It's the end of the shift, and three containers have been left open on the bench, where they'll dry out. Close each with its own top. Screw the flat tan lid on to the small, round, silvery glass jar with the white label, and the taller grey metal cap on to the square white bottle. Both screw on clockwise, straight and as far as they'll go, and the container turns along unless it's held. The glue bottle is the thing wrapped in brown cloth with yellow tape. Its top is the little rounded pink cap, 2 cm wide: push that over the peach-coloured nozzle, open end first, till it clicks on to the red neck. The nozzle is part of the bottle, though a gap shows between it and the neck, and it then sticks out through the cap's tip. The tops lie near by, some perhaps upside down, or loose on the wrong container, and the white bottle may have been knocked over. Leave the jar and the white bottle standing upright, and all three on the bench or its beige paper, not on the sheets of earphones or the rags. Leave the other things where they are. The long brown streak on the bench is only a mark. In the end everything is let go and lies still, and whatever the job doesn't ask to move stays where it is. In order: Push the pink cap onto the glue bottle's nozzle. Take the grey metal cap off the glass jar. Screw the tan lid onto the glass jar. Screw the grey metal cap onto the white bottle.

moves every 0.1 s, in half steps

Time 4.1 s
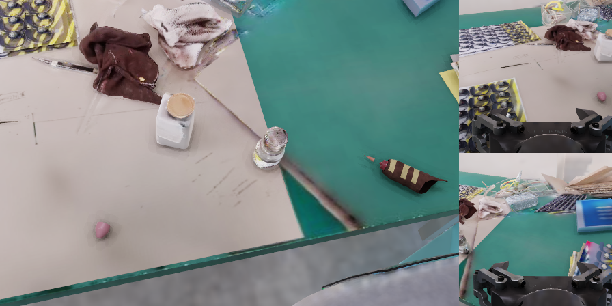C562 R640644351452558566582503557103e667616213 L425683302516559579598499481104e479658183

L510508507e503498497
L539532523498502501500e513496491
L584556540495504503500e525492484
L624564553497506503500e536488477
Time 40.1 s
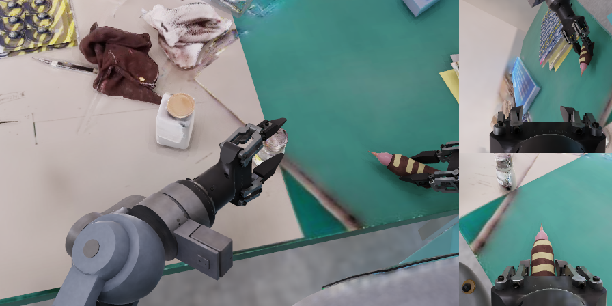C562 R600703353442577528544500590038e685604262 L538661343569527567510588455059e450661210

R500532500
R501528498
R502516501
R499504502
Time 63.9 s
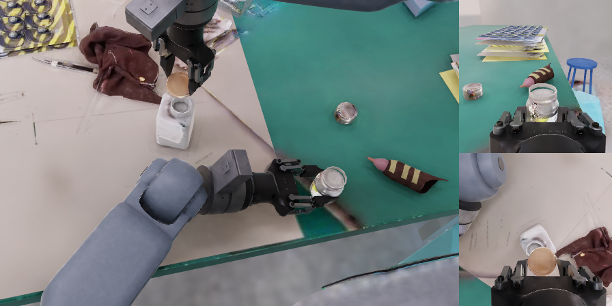C562 R499675374498600509421493561045e588583348 L569704343592533521522500402045e451667251

R490454597548454505490e518440495
R480436600555442505490e522426489
R474424586556430501490e523416484
R472420556553420496490e527408476
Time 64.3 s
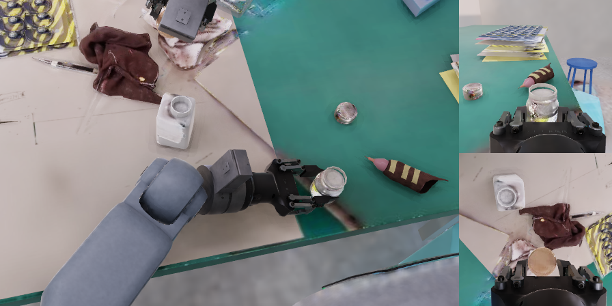C562 R493661393482589543404475513045e592568346 L569704343592533521522500402045e451667251

R478430521544416492490e531404469
R495448482533416484490e533404464
R519472453523420477490e533408457
R547494430512428472490e533416455
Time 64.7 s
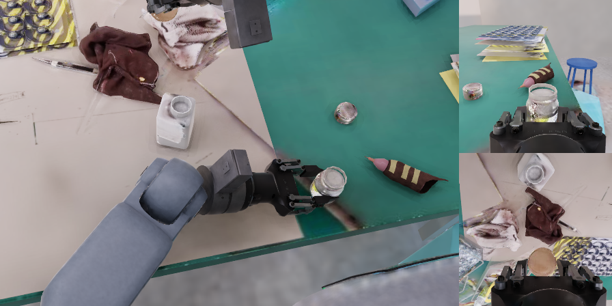C562 R493653388464582544414489451045e598550339 L569704343592533521522500402045e451667251

R572510422502438469490e532424453
R586518422496448470490e529436456
R587520433494462471490e525448461
R575516446492476477490e519464470
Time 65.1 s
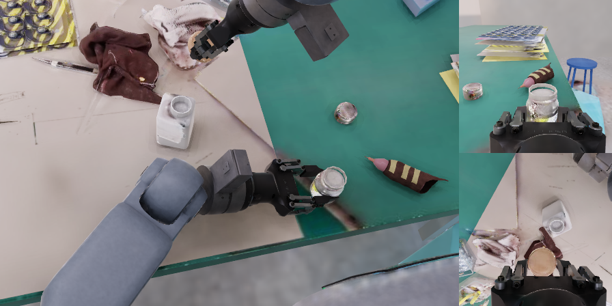C562 R509656373469590530434502425045e603538331 L569704343592533521522500402045e451667251

R548508468496486486490e512478480
R522502489499494496490e507490491
R505500497
hold
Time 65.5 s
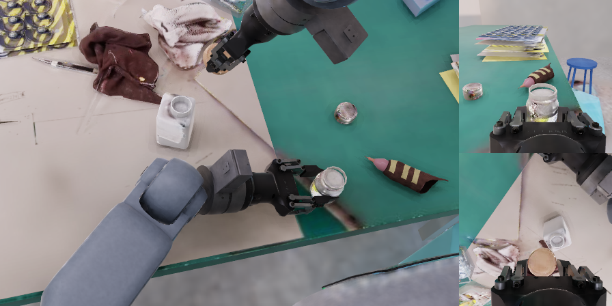C562 R513657370471592527438503422045e604536329 L569704343592533521522500402045e451667251

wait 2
R519522491497496495490e498502501
R571580462491484481490e491504504
R639636420479470465490e483508508
R686656384469466456490e480512511
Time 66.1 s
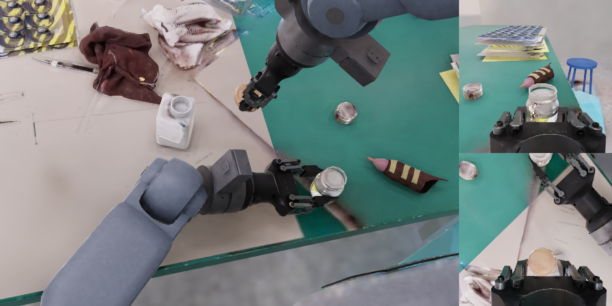C562 R531674361483597515451505413045e603536329 L569704343592533521522500402045e451667251

R692630379466472457490e481512509
R638580408475482470490e486508506
R561532459489492487490e493504504
R511506489
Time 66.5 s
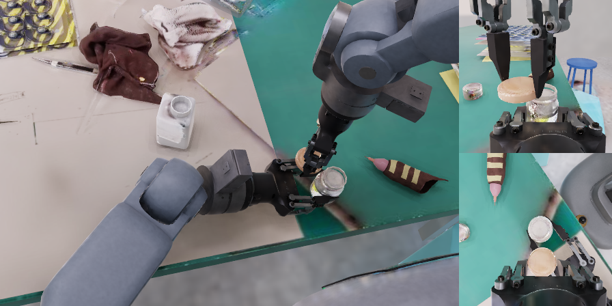C562 R554688346500600500462500408045e601537330 L569704343592533521522500402045e451667251

hold
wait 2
R523504492
R544506485
R544506483
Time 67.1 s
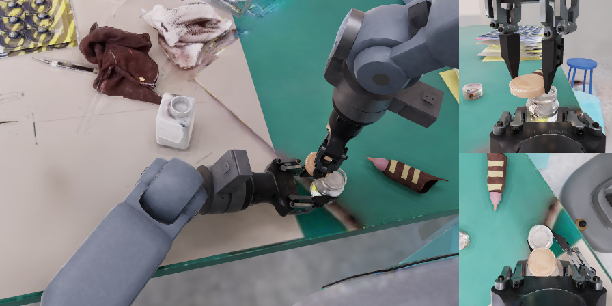C562 R559689344500600500462500407045e604537330 L569704343592533521522500402045e451667251

R532510488
R527514493
R525514492
R519514491
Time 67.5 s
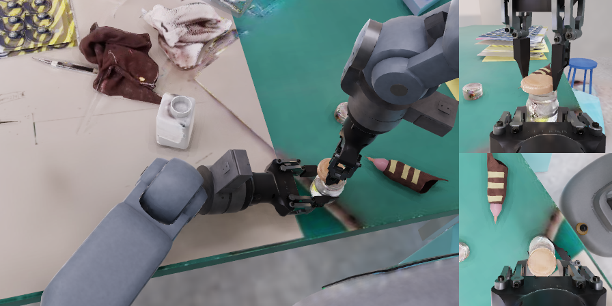C562 R564691343500600500462500407045e607538330 L569704343592533521522500402045e451667251

R517512492
R512508495
R505508497
R500510500
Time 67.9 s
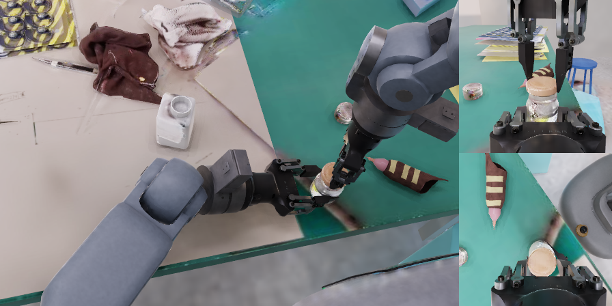C562 R566692342500600500462500407045e608539331 L569704343592533521522500402045e451667251

R502512501
R500512500
R498512499
R498510499
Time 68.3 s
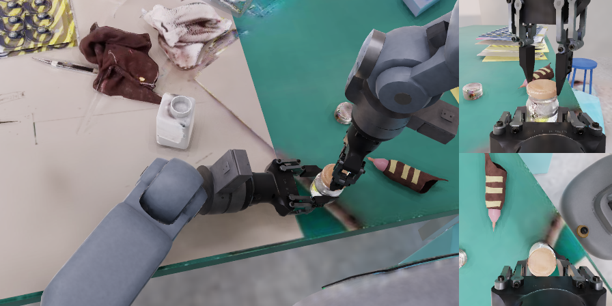C562 R566694342500600500462500407045e607540331 L569704343592533521522500402045e451667251

R498510499
R498508499
R498508499
R498508499
R498508499
R498508499
R498508499
R498508499
R498508499
R498508499
R498508499
R498508499
R498508499
R498508499499528502504
R500508500499556502500
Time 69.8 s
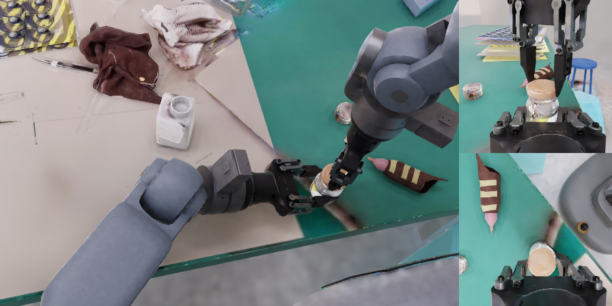C562 R566694342500600500450500414045e607540332 L569704343592533521522500402045e451667251

R500508500499566502500
R500510500500566500500
R500510500500566500500
R500510500500566500500e524520511
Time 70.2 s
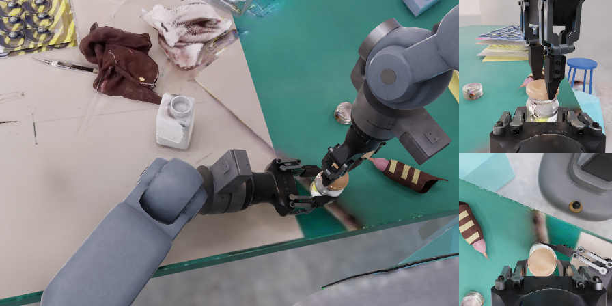C562 R566694342500600500415500447046e608540332 L569704343592533521522500402045e451667251

R499508502500538500490e526520511
R499508502499510502504
R501508502
R501508502
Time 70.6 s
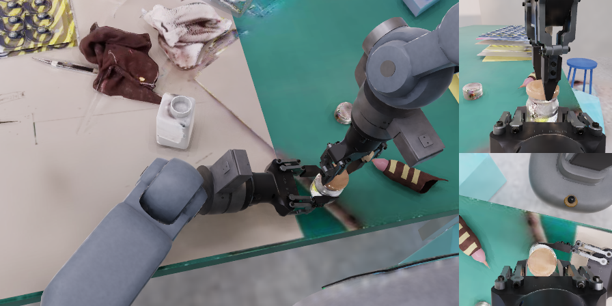C562 R565694342500600500410499456045e612542333 L569704343592533521522500402045e451667251

R501508502
R501508502502502501490
R501508502
R502508501500502500504
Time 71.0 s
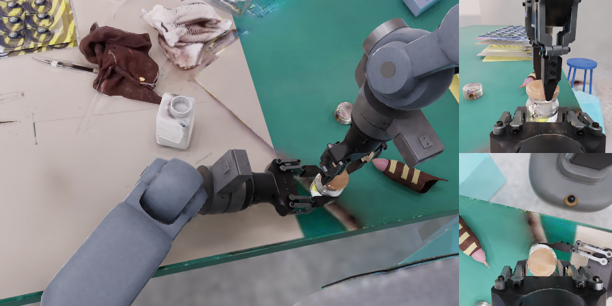C562 R565694342499600500410500456045e612542333 L569704343592533521522500402045e451667251

R501508502
R501508502
R501508502
R501508502500500500490
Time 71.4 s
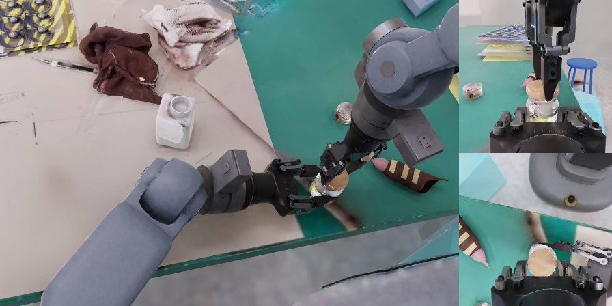C562 R565694342499600500410499456046e612542333 L569704343592533521522500402045e451667251

R502508501
R502508501500528500504
R500508500500556500500
R500508500502564501490
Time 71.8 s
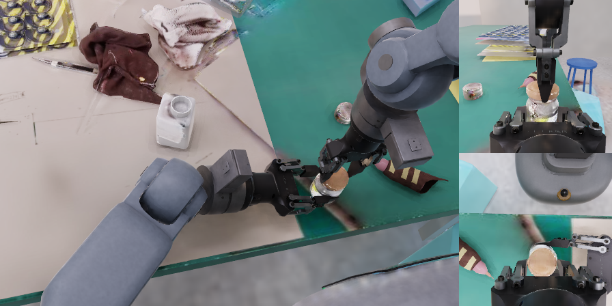C562 R565695342499600500402499481046e612543333 L569704343592533521522500402045e451667251

R500506500500564500490
R502504501500564500504
R502504501500564500500
R502504501500564500500
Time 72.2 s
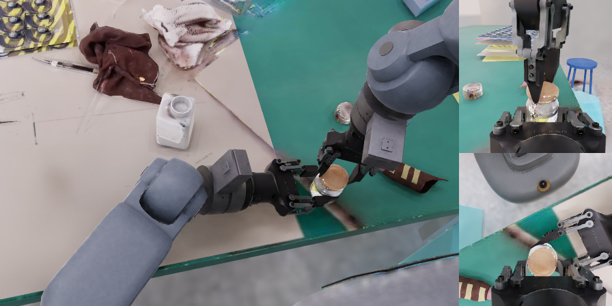C562 R565695342499600500404499528046e616545334 L569704343592533521522500402045e451667251

R502504501500564500490
R502504501500564500490
R502504501500564500504
R502504499500564500500
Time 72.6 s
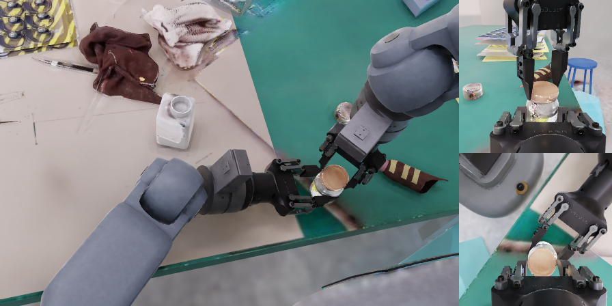C562 R565695343499600501428499569046e621549335 L569704343592533521522500402045e451667251

R502504499500562500500
R502504499498562499506
R502504499498562499500e507512504
R502504499500560500500e499504502
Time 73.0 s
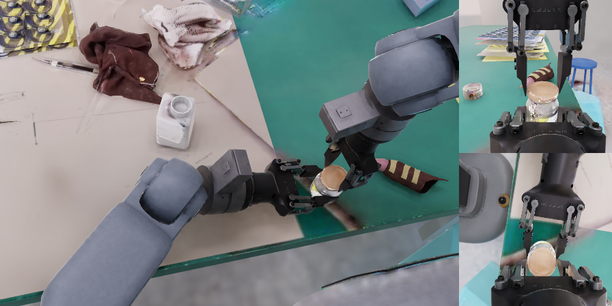C562 R565695343499600501467499594046e626553335 L569704343592533521522500402045e451667251

R504504499501558498500
R502504499498560499500
R502504499498562499500e479486500
R502504499501560498500e475482499
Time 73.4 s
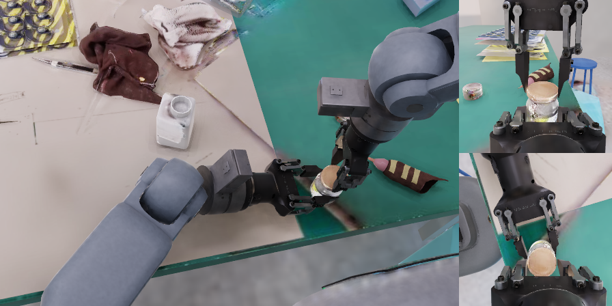C562 R565695343500600500512500599046e625553335 L569704343592533521522500402045e451667251

R502504499501558498500
R504504499500560500500
R504502499500560500500e468474495
R502502501500560500500e450460494
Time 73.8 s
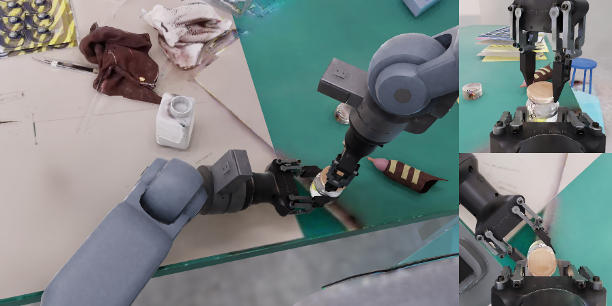C562 R565696343500600500554500584046e622551335 L569704343592533520522500402045e451667251

R504500499501560498500
R504500499498534499500
R505500497498508499500
R505500497e492494498
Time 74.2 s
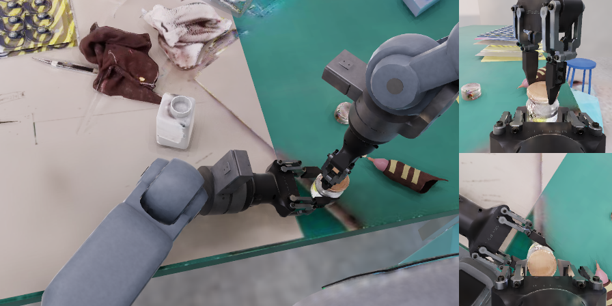C562 R565696343500600500569500572046e619548335 L569704343592533520521500402045e451667251

R504500499e492494498
R504500499
R505500497
R505500497
R502500499
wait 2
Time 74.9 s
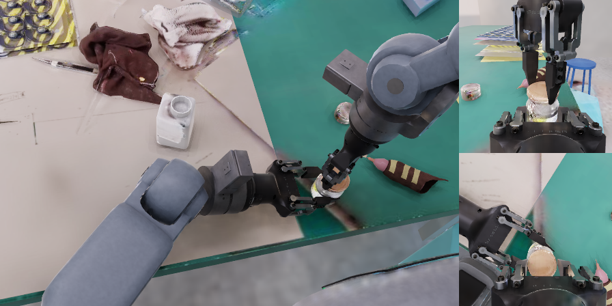C562 R565696343500600500570500572046e618547335 L569704342592533520521500402045e451667251

R502502499500500500514 L498500501500500500519
R502502499500500500514 L498500501500500500519
R501502498500500500511 L500500500500500500517
R493498502 L505496495500502500506
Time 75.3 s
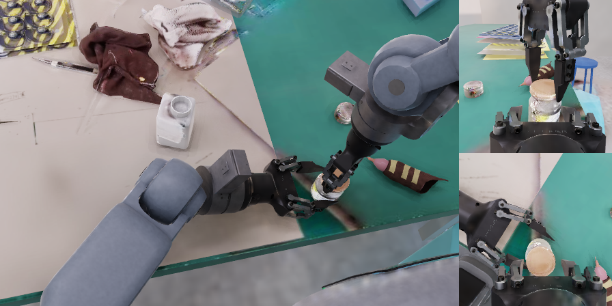C562 R566696343501600499570500572059e618547335 L568704343592534521522500403062e451667251

R495500503 L505496495
R495500503 L505496497
L503496497
hold
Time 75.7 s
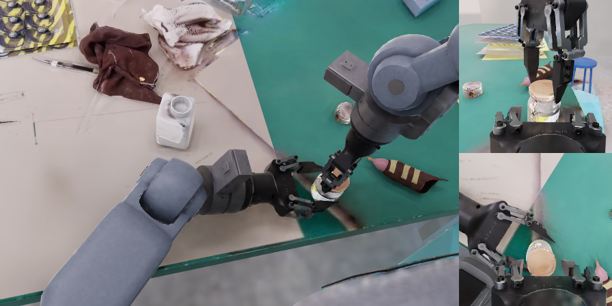C562 R566696343500600500570500571059e618546334 L568704343592534520522500402062e450667251

R499476502500500500523 L487480496500500500521
R500452500500500500523 L471462494500500500521
R498438501502500501524e493440459 L462452494502500501522
R498440499500500500513e484436454 L465452492502500501511
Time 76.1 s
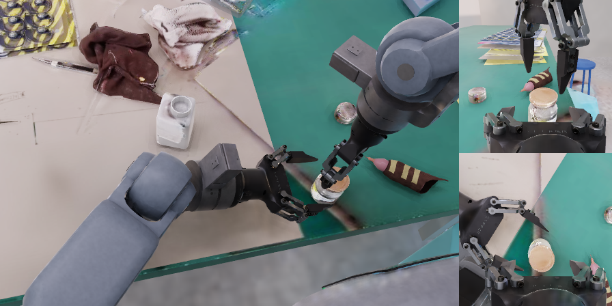C562 R565687343500600500570500571086e618540330 L563697342592534520522500402086e447664249

R504464501501500498506 L479470494500500500505
R504488501 L492490498
R503500497
hold
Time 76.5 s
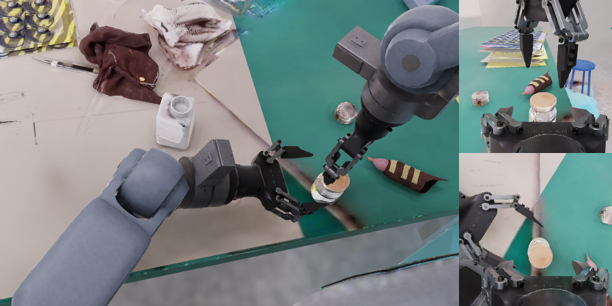C562 R566684343501600500570500571090e617536327 L561694341592534520522500402089e445663249

hold
R500500500500452500500
R500500500500406500500
R500500494498390501500e488492497
R500500494498384499500e456470488
